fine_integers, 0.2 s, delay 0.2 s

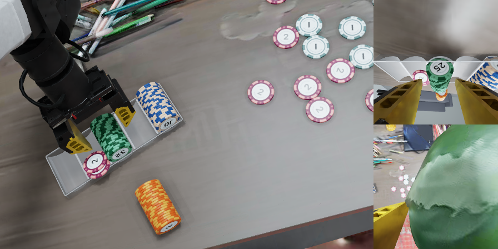R 279 -364 314, 47 -2 -88, -3 -100 1, 94. L 309 195 41, -34 -11 -93, 34 -94 -1, 58. Camera 8 -9 688, 39 12 -91, -20 -96 -21
27878,-36388,31395,30294,-384,7632,9440,30887,19530,4128,29969,5274,-5556,5818

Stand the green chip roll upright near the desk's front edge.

27876,-36386,31400,30293,-379,7634,9440,30949,19480,3051,29963,5271,-5486,5802
